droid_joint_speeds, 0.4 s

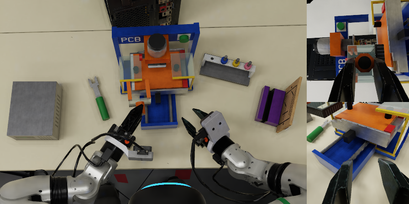R joints -60 -79 106 -26 69 -32 -19, 284 -80 81, 72 61 -33, 64 -77 -5, 33. L joints -41 63 -79 -45 34 50 19, 286 45 134, 85 -53 -2, 0 3 -100, 20. Camera 70 13 938, 28 0 -96, 0 -100 0

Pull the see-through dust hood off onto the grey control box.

[0.00, 0.00, 0.00, 0.00, 0.00, 0.00, 0.00, 0.58, 0.37, 0.72, 0.22, 0.01, -0.41, -0.48, 0.63, 1.00]
